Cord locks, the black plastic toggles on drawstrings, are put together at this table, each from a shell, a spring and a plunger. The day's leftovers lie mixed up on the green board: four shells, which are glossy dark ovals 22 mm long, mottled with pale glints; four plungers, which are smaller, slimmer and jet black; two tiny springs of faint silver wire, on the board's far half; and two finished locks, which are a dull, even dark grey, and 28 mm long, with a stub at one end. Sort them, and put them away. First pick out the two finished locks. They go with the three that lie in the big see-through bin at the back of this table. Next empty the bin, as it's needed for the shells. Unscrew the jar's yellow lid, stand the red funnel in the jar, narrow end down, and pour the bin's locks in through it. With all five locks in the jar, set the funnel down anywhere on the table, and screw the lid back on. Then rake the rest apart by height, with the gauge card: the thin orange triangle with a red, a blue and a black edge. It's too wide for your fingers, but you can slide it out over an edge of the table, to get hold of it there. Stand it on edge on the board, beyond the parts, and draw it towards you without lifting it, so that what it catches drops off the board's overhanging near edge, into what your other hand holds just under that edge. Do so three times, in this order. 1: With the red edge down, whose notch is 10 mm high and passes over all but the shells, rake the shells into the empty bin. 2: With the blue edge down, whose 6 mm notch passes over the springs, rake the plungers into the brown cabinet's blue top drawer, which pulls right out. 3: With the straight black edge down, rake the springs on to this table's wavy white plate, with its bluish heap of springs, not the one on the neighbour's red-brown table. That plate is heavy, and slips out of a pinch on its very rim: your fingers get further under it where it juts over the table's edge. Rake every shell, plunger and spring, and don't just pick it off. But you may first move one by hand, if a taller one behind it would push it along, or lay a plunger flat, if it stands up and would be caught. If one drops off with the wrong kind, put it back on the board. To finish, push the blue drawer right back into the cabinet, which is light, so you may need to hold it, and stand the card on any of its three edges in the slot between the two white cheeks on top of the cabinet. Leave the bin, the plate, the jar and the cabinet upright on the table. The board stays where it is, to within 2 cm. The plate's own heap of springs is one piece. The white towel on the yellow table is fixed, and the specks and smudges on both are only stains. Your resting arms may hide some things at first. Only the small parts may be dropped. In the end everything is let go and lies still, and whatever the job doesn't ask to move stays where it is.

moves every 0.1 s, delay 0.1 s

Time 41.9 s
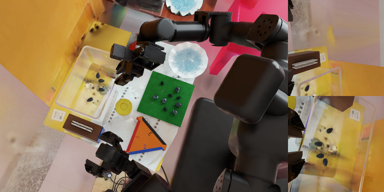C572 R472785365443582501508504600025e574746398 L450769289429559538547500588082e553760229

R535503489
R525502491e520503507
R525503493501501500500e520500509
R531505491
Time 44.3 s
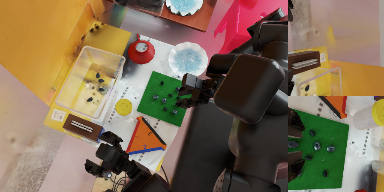C572 R538804348446583510520501598025e632744399 L450769289429559538547500588082e553760229

R516516495e515499490
R512512496500501498500
R509510497
R507508497
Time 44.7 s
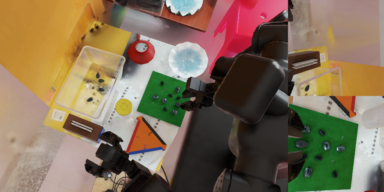C572 R543809347447584511520500598025e637743397 L450769289429559538547500588082e553760229

R507507497
R506507498
R506507498
R507507498500501500500
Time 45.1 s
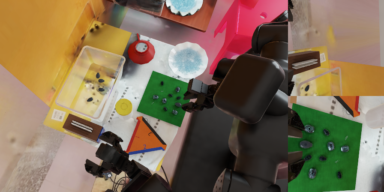C572 R545812346447584511521500598025e638743396 L450769289429559538547500588082e553760229

R505505498
R504504497
R501501498
R501501498
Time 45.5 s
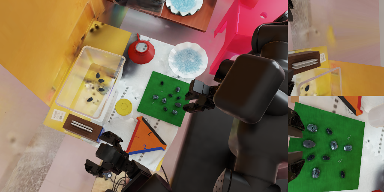C572 R546813346447584512522500598025e639743396 L450769289429559538547500588082e553760229

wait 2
R492508501
R485514502
R484514504
R489509504
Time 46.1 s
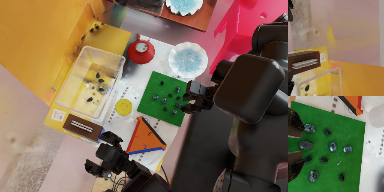C572 R543817346447584511522501598025e637744395 L450769289429559538547500588082e553760229

R493509503
R494509502
R495509502
R496507501
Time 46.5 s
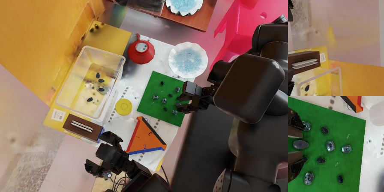C572 R540821347447584511522501598025e635746394 L450769289429559538547500588082e553760229

R498507500
R498507500
R499507499
R499506499
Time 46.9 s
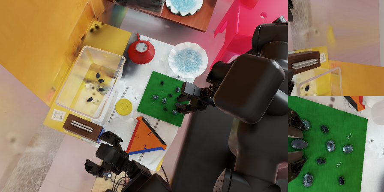C572 R540823347447584511522500598025e635747393 L450769289429559538547500588082e553760229

R499504499500499500485
R499501500500499500485
R499500500500500500489
R500500500500500500495
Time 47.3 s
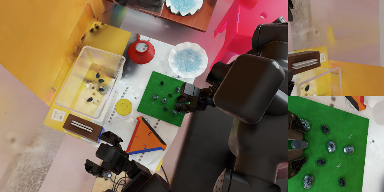C572 R540825347447584511521501598016e635747393 L450769289429559538547500588082e553760229

R500500500500500500495
R500500500500500500495
R500500500501500500505
hold
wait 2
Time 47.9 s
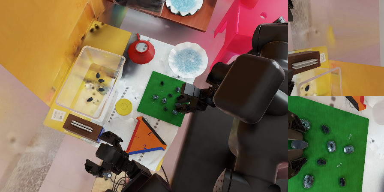C572 R540825347447584512522500598016e635747393 L450769289429559538547500588082e553760229

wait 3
R500476500
R500451500499499500500
R492439502499498502500
R489439504500497502500
R471449508499497503500e479510501
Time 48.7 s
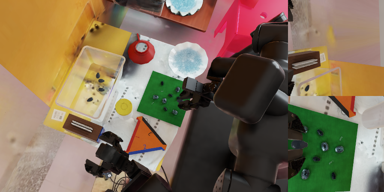C572 R540807347449585510520500598016e632746396 L450769289429559538547500588082e553760229

R455459514500497504500e464517498
R453472517501499504500
R458482516
R463487513500499501500
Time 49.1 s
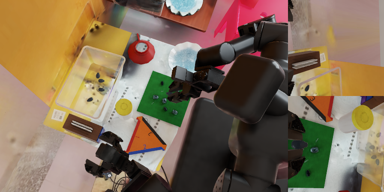C572 R526793350446584507515502599016e620751396 L450769289429559538547500588082e553760229

R473491510
R473491511
R470491509499499501500e469494513
R464488511e465491517
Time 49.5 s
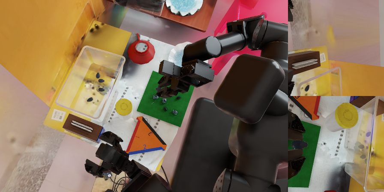C572 R514789354445584506514503599016e608752398 L450769289429559538547500588082e553760229

R476492509
R475493508500499501500
R470494508
R464492511500499501500e468487511
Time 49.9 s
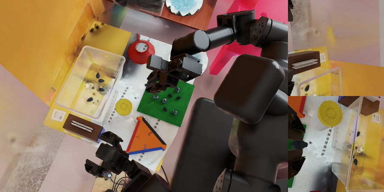C572 R502786357444583505513503599016e598749402 L450769289429559538547500588082e553760229

R475495507e477486513
R476496510501499500500
R471497508499498500500
R464495510
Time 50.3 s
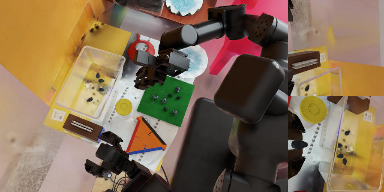C572 R491784360444583503511503599016e587745405 L450769289429559538547500588082e553760229

R475497508500499500500
R475498508e481489504
R469499509500498500500e478487503
R464498512
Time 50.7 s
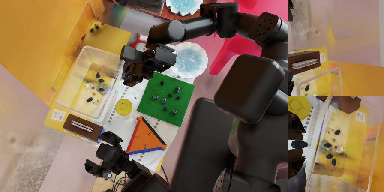C572 R479783363444583501508504600016e578742405 L450769289429559538547500588082e553760229

R476499508
R476499508499499501500
R470500508
R465499511500499500500
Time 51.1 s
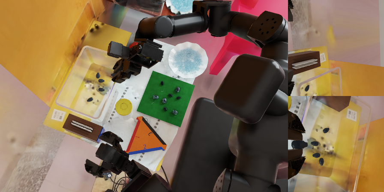C572 R467783367443582500507504600016e570738404 L450769289429559538547500588082e553760229

R476500507
R477505508
R472512508499499501500
R470513509
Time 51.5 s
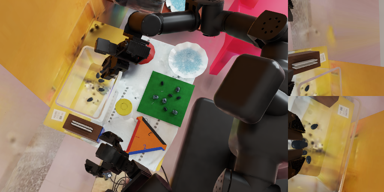C572 R455784370442582499505505600016e562734402 L450769289429559538547500588082e553760229

R481509508
R490512503
R494517502
R497519501
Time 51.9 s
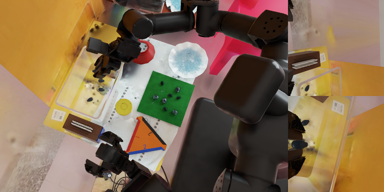C572 R448789372442581499505505600016e558732400 L450769289429559538547500588082e553760229

R497515500
R498513500
R499511500
R499509500
